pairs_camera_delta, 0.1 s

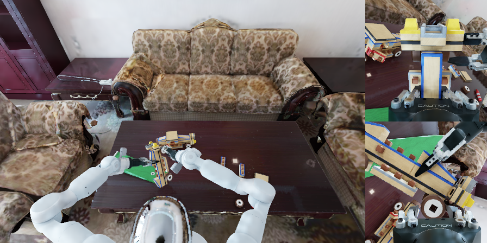R -118 189 1189, -56 -4 83, -58 -70 -42, 59. L -168 258 1211, 83 5 55, 55 5 -83, 31. Camera 1262, -3 -70 -71

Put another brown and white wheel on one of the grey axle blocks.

R: position x=+0 y=-2 z=+1 rotation rx=+0.2 ry=-0.2 rz=+0.4 grip=+7 | L: position x=+4 y=+0 z=-3 rotation rx=+0.0 ry=+0.7 rz=+0.2 grip=-31
